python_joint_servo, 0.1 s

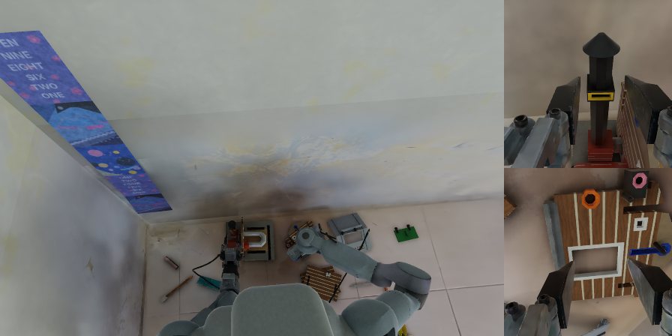R joints -38 46 -38 97 -53 -23 -68, 343 -217 84, 16 -12 -98, 84 54 7, 46. L joints 82 -62 15 -98 -17 -14 -42, 385 105 204, 95 -7 -29, -7 -100 1, 36. Camera 64 36 1572, 41 -3 -91, -8 -100 -1
right.servo_j([-0.670, 0.806, -0.663, 1.694, -0.922, -0.402, -1.184])
right.gripper.move(0.046)
left.servo_j([1.431, -1.082, 0.258, -1.708, -0.291, -0.236, -0.730])
left.gripper.move(0.036)

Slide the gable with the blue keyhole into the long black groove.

right.servo_j([-0.692, 0.810, -0.649, 1.660, -0.955, -0.391, -1.198])
right.gripper.move(0.047)
